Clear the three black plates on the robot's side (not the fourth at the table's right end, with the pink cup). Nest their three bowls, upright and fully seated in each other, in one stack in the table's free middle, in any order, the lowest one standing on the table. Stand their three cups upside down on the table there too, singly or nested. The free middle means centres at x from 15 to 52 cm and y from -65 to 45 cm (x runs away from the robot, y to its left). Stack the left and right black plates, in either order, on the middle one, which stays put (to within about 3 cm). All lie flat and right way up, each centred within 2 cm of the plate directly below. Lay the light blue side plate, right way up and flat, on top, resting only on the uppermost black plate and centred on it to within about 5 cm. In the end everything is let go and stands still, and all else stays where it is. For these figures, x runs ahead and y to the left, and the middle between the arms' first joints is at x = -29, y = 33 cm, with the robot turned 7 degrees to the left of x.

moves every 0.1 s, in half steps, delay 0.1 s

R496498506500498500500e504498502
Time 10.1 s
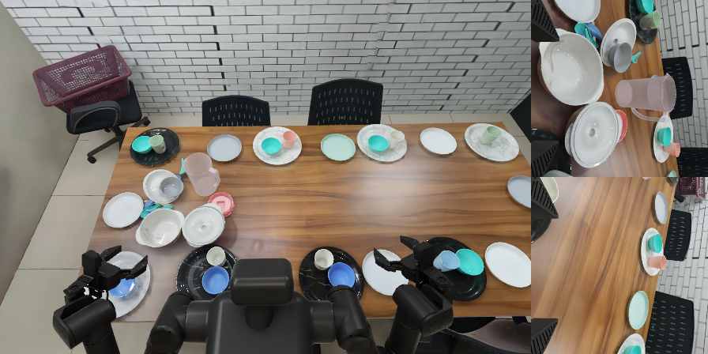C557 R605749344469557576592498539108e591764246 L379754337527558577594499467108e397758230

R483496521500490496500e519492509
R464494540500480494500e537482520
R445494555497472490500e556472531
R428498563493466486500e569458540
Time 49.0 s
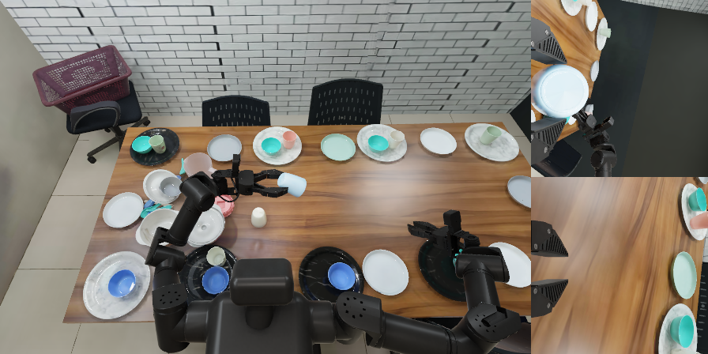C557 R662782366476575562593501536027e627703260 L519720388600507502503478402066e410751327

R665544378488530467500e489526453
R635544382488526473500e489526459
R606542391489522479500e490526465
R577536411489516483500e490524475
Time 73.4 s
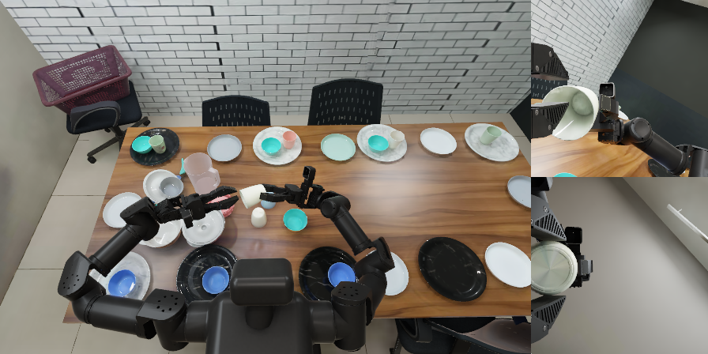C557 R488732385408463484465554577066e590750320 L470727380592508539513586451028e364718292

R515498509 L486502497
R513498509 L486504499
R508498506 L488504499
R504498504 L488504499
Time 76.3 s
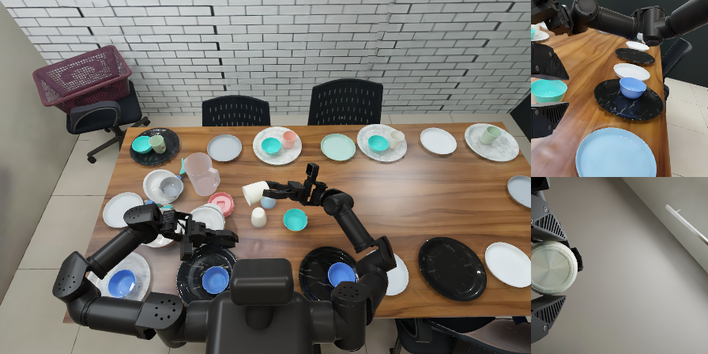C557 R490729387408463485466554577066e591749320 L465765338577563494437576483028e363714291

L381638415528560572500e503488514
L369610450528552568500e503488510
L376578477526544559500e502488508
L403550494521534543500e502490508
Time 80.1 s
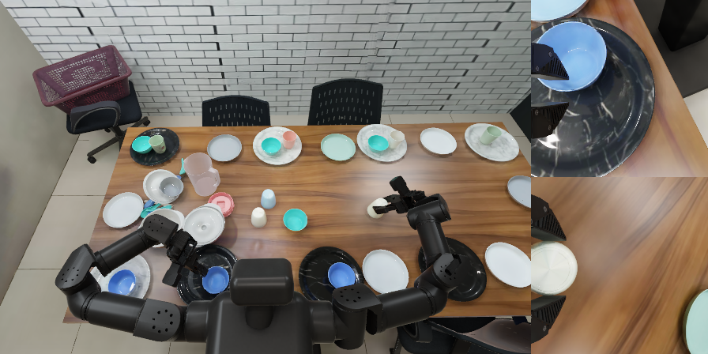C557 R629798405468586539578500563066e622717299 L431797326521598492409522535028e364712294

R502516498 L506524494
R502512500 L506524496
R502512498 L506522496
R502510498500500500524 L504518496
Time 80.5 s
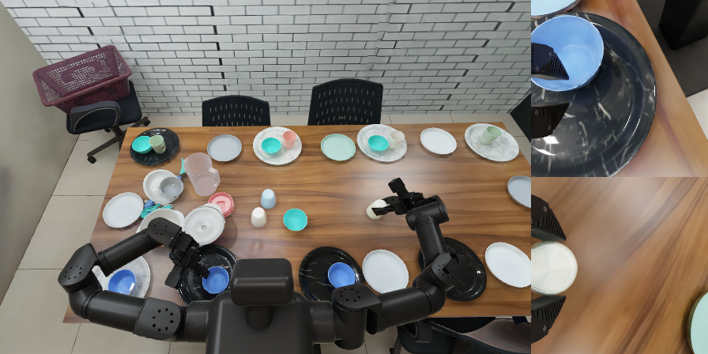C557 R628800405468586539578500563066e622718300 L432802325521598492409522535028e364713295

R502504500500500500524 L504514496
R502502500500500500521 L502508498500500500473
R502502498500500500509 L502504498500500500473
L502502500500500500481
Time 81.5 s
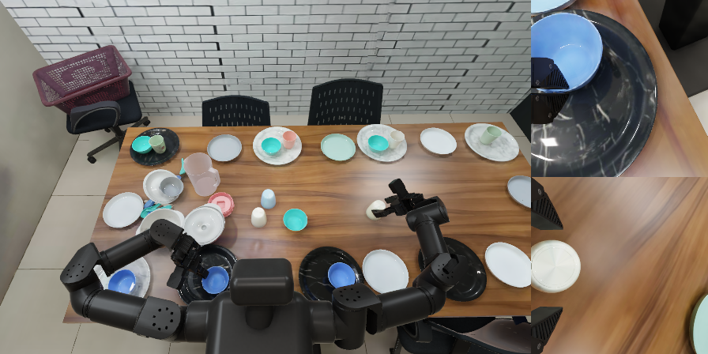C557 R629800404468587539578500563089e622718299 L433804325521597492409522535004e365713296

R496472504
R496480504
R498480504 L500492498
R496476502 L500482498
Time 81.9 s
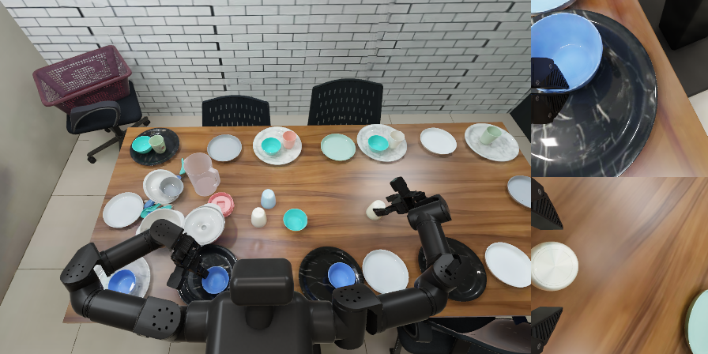C557 R629797404468587539578500563089e623716298 L433803325521597491409522535004e365713296

R498470504 L498474500
R498470504 L498472504
R498472504 L500472504
R496472502 L500474504
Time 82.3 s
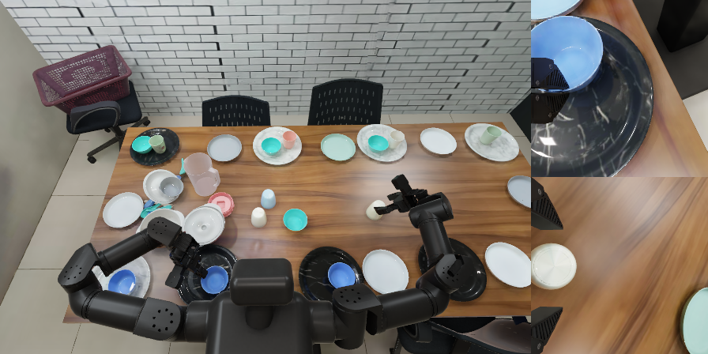C557 R629792404468587539578500563089e623715298 L433798325520597491409522535004e364712295

R496472502500500500460 L500474504
R496470504500500500460 L500472504
R496478506502500500460 L500482504
R498488504502500500466 L500494504
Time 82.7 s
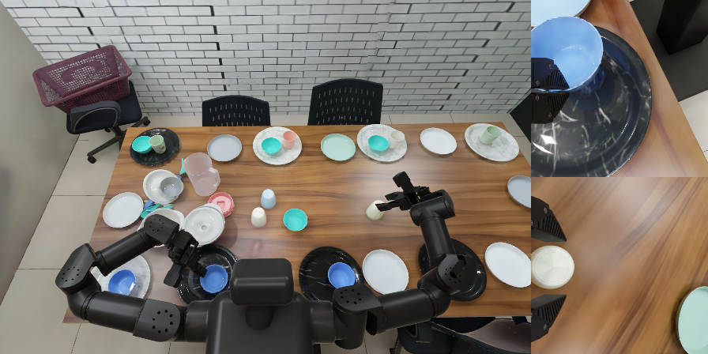C557 R629788405469587539578500562051e623714297 L433794325521597491409522535004e364712294

R498496502500500500478
R496496502500500500487
R496496502502498502495
R496496502
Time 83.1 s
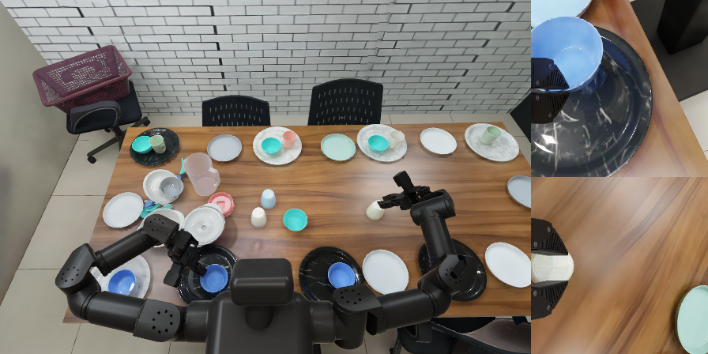C557 R628787405468586539578500563030e624713297 L433794325521597491409522535004e364711294

hold
hold
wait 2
R504496498500498496500e502496496
R513486489503488486500e507486484
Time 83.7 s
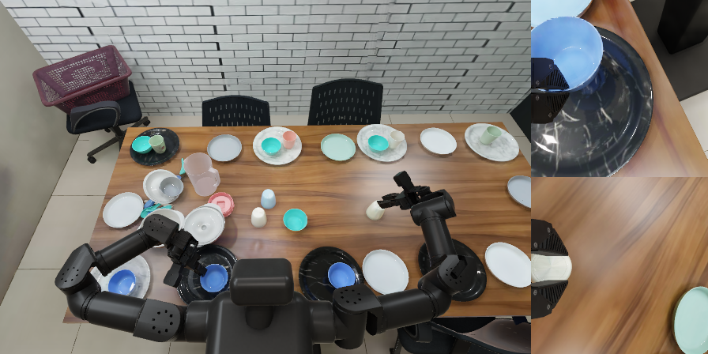C557 R629787404469587539578499563030e624712295 L433794325521598492409522535004e364711294

R520474473506474474500e514472463
R525472450508462465500e519460443
R517476425506454460500e519452423
R504490394502446460500e516450405
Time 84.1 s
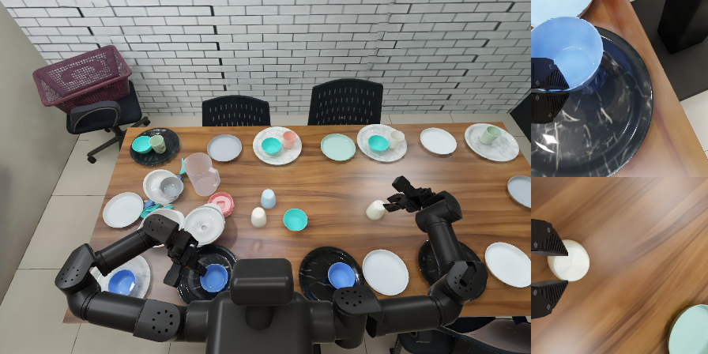C557 R634782395481591537557479580030e627706285 L433794325521598492409522535004e364711294

R480506365496440466500e509452391
R456528332490438473500e499460380
R426540310489436483500e488468370
R395548298490438495500e476480367
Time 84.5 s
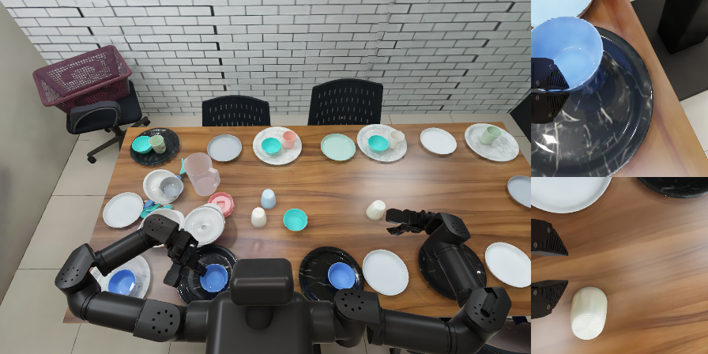C557 R626786363487596526509475596030e626698262 L433794325521598492409522535004e364711294

R374546299490442503500e466492372
R356538314493446510500e459502384
R352524341495454514500e458508400
R366512374499464516500e459512418
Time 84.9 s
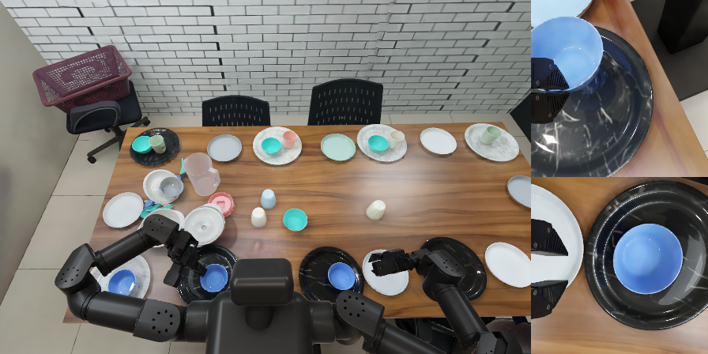C557 R600793325475596513472481594030e620696240 L433794325521598492409522535004e364711294

R390504411501472514500e466514440
R431500450503484510500e478510465
R469498482502494504500e491506487
R492500496
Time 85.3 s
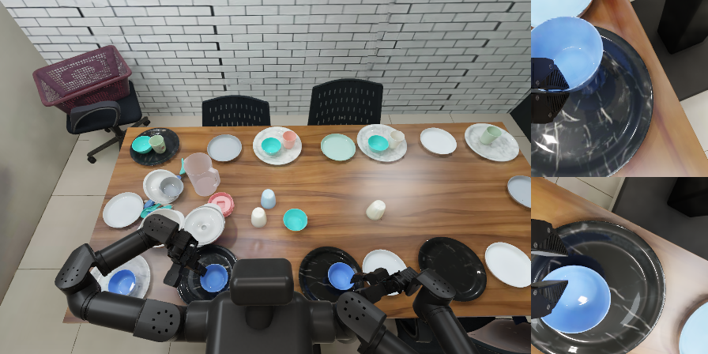C557 R585794312468594510461478589030e615698230 L433794325521598492409522535004e364711294

R496500500
R496500500
R496500500
R496500500
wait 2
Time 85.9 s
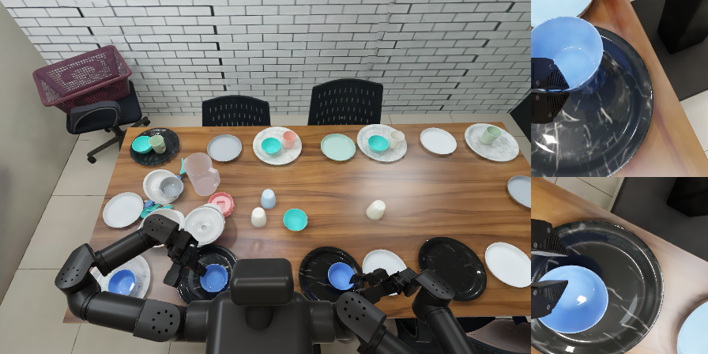C557 R585794312468594510461477589030e615698230 L433794325521598492409522535004e364711295

L504498506500498500497e500500502
L521496523500494498497e507498520
L545496543500488494497e517496543
L566494564498482494497e526494565
L585492583498476494497e541492584
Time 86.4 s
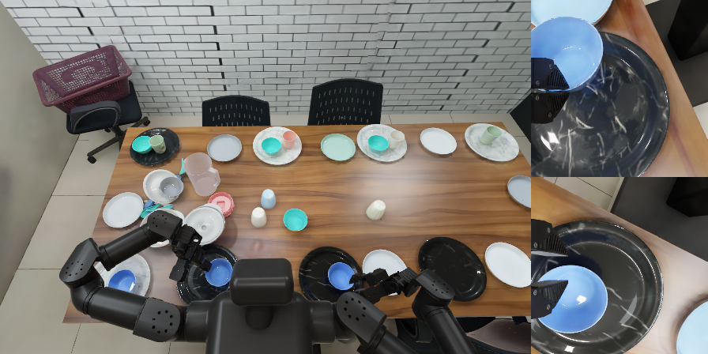C557 R585794312468594510461477589030e615698230 L441793333524597493407525528004e368710303

L600490598498474494497e554490595
L615488603498470494497e568488600
L627488608498468494497e582486599
L635490606498466496497e596484596
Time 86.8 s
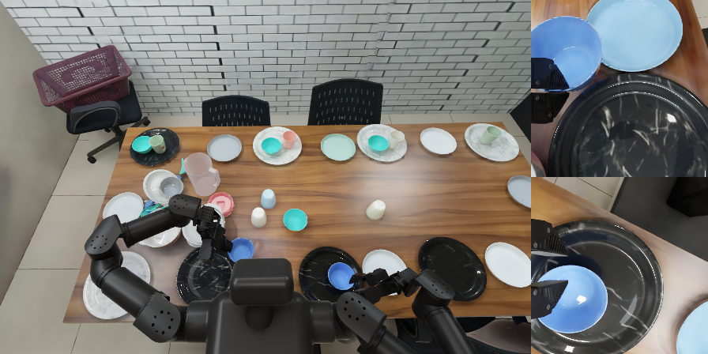C557 R584794312468594510461477589030e615698230 L465790355530595497405530507004e382708322

L639490604498464498497e606484590
L640490592500466498497e613484577
L635492582500466500497e616484565
L626494566500468502497e615486551
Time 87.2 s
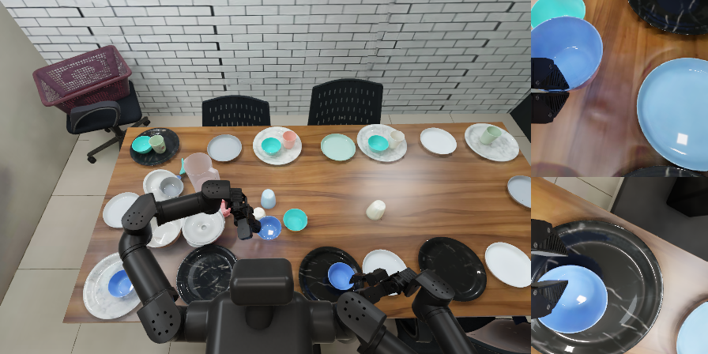C557 R584794312468594510461477589030e615698230 L495787374531595504407531482004e403705338

L614496555500470502497e606488538
L597496540500474502497e596490526
L576498529502478502497e579492515
L557498519502484502497e559494508
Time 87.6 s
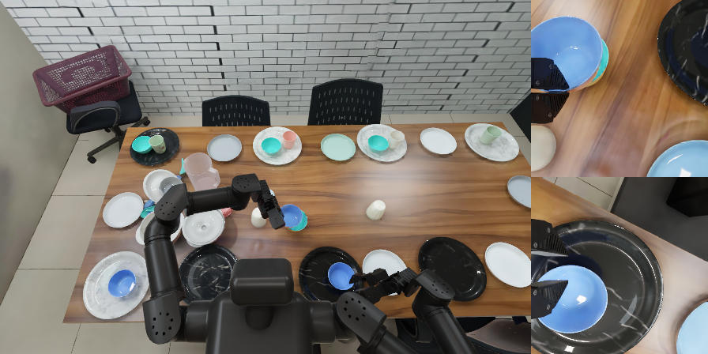C557 R584794312468594510461477589030e615698230 L516786382528595510411530465004e422703345

L533500510500492502497e536498504
L510500505e514500501
L500502504
hold
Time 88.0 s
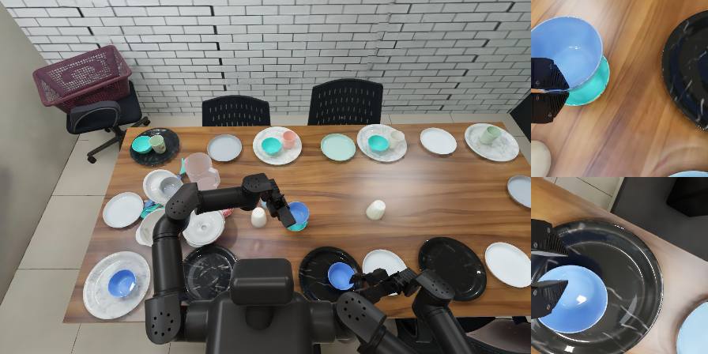C557 R584794312468594510461477589030e615698230 L520786384527596512412529462004e428702346

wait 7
R496510498 L500510500
R492520496 L500518500
R490524497 L500524500
R490524497 L500524502
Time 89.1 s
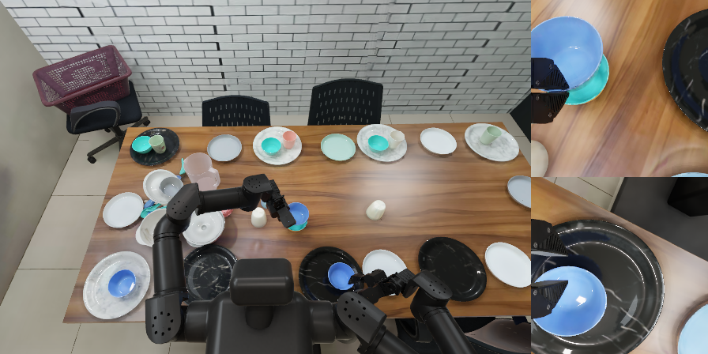C557 R583797312468594510461477589030e615699230 L520789383527596511412529461004e428704346

R490522499 L500524502
R490520501 L500524500e496528500
R490522501 L500524500e496530500
R492522500 L500524500
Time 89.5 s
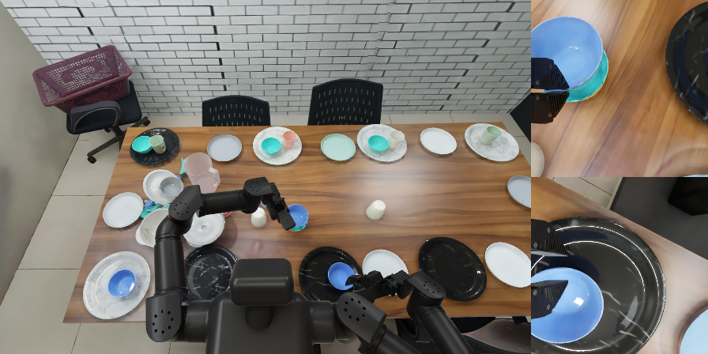C557 R582802312468594510461477589030e616700232 L520794383527596511412529462004e429707346

R494518500 L500520502
R496514500 L500518502
R500508500498500500470 L500514500
R502502500498500500470 L500510502
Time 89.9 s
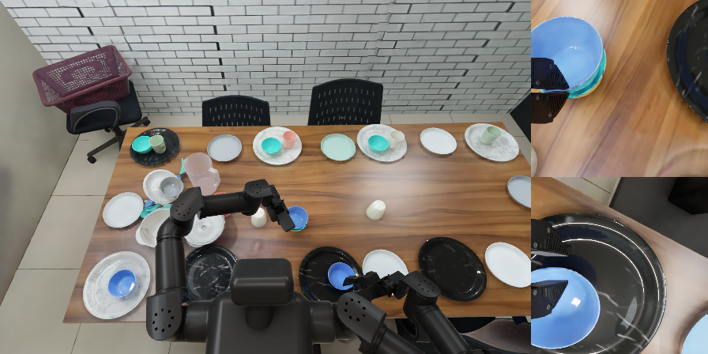C557 R580804312467594509461477589020e617701233 L520798384527596511413529461004e429711346

R504500500500500500480 L500510500e496518498
R504500500 L500510500e496520498
R504500500 L502504500500498498521
R504500500 L500498502500500498521
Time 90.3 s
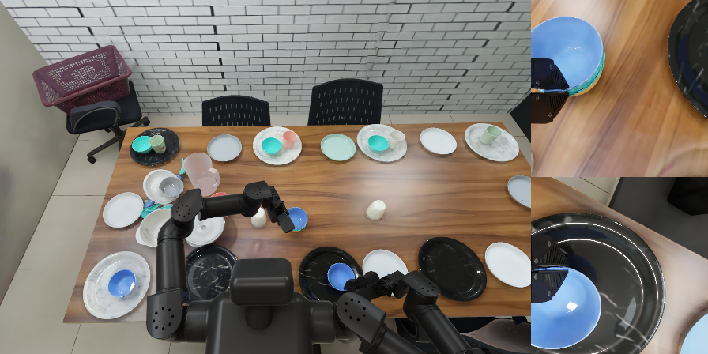C557 R580804312467594509460477589004e618701234 L520799383527596511413529461006e429713346

L500498502500500500518
L500500502500500500507
hold
hold
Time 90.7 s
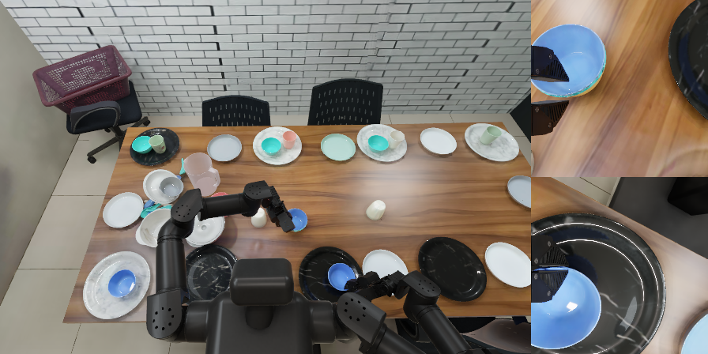C557 R580804312467594509461477589004e617701233 L520799383527596511413529461023e429713346

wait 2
R500492500
R500486500
R496484500
R496480498 L500490500
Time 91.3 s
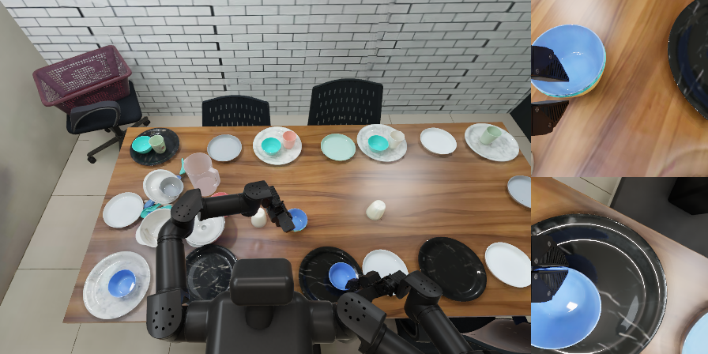C557 R581803313468594510461477589004e617700233 L520799384527596511413529461023e429713346

R496476498 L500480500
R496474498 L500472500
R496474498 L500472500e492500498
R496476498 L500472500e492502498
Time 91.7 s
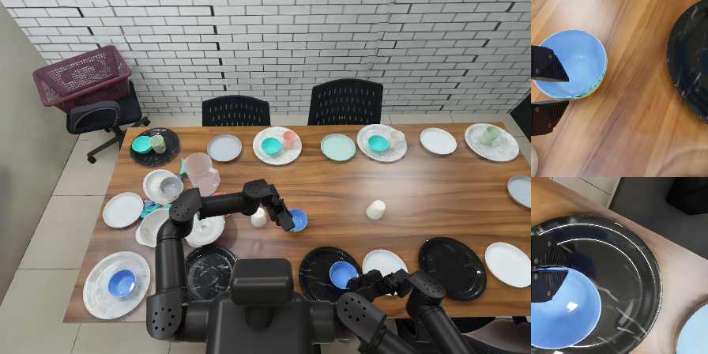C557 R581798312468594510461477589004e616699231 L519795384527596511412529461023e428712346

R496476498 L502476498
R496484498 L502484498
R496494498 L500492498
R494500498
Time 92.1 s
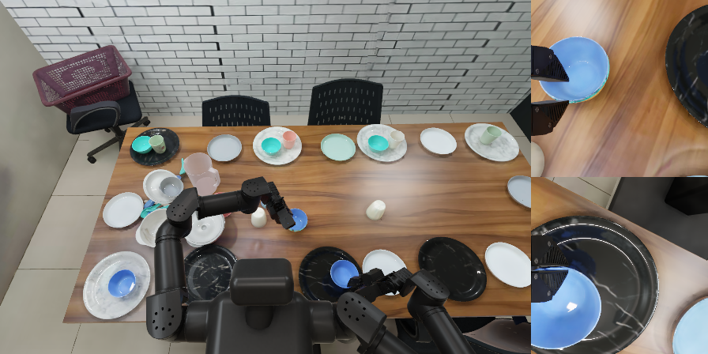C557 R581795313468594510461477589004e615699230 L520792384527596511413529461023e427712346

R494500498
R494500498
R496500498
hold
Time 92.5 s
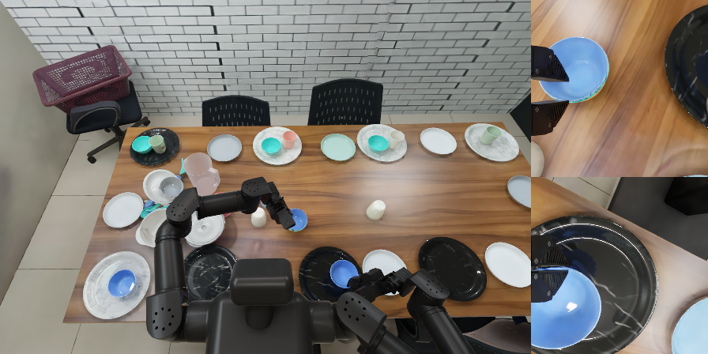C557 R581795312468594510461477589004e615698230 L520792384527596511413529461023e427712346

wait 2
L496500498498496498500e494500498
L482502495490488497500e478504497
L461502490482480493500e457510493
L443500483471470488500e435516486
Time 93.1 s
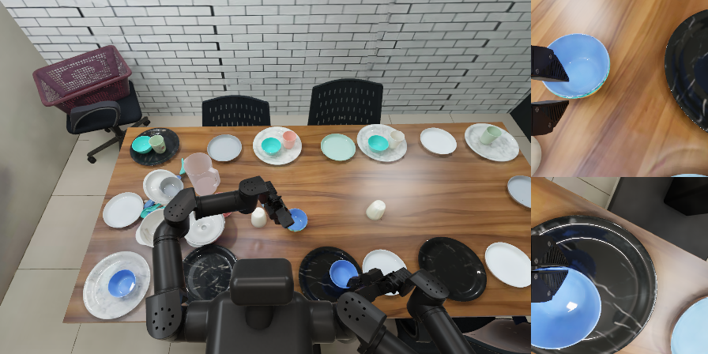C557 R581795312468594509461477589004e615698230 L516791383529595507417529452023e421712344

L428498476461460484500e418520477
L418496471457454483500e408520468
L409492461453452483500e399520456
L405484454449450481500e394520444
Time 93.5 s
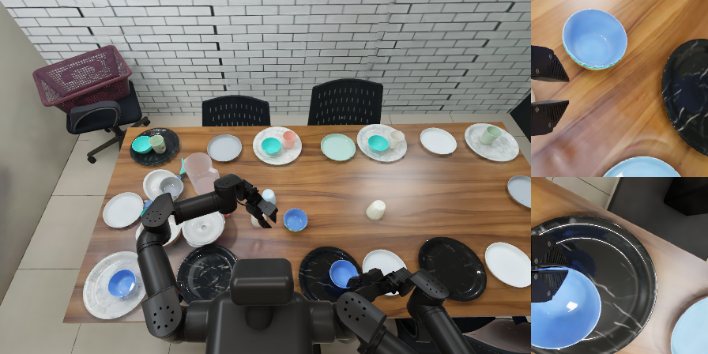C557 R581795312467594509461477589004e615698230 L499790376541590488441516421023e403716337

L403478446447448481500e396518432
L404472442445448481500e399514422
L410466435447452481500e407510416
L416462435449456483500e416504411
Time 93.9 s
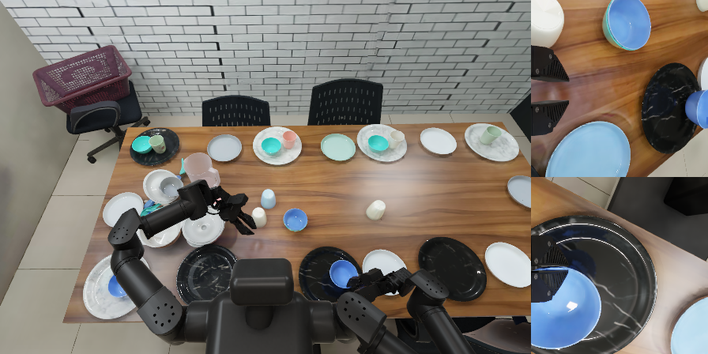C557 R581795312467594509461477589004e615698230 L479783364561574474476485404023e383718322

L426458434453462485500e428500410
L436458438459466486500e441496413
L446458443463472486500e453492421
L459466452471478490500e466490434
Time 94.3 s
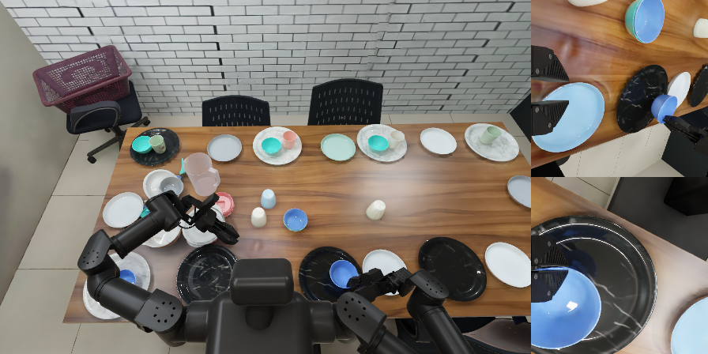C557 R581795312467594509461477589004e615698230 L465774351576557470497456410023e370717306

L472474466480484493500e477492451
L485486479488490495500e488496471
L494496492e495500488
hold
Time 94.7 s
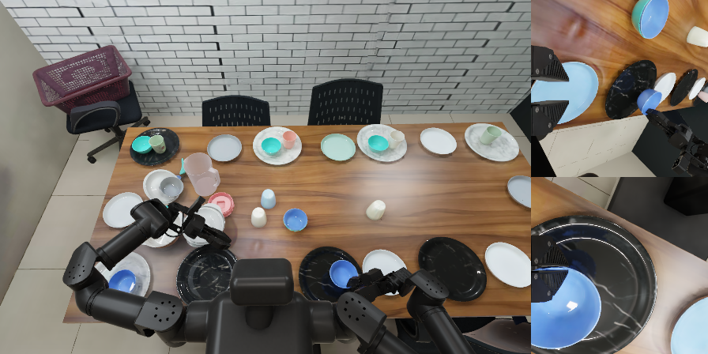C557 R581795312467594509461477589004e615698230 L461770346581551470503447415023e366716298

hold
hold
hold
L498506496498498500500e498502496
L489516485488490497500e493504480
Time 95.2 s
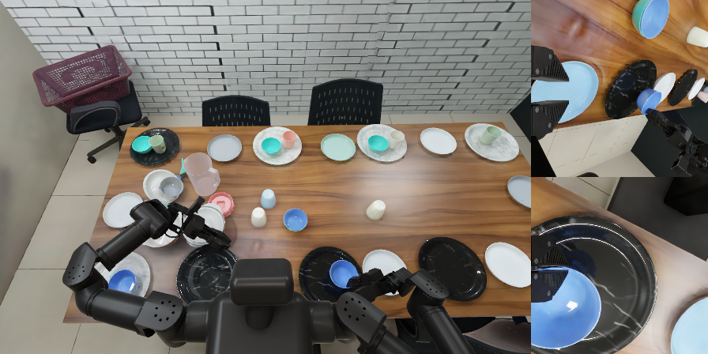C557 R581795312467594509461477589004e615698230 L461770346581551471503447415023e365716296

L474530472475478491500e485506457
L459544458465468488500e482502437
L445554449455458487500e481494421
L429562446449448491500e483482413
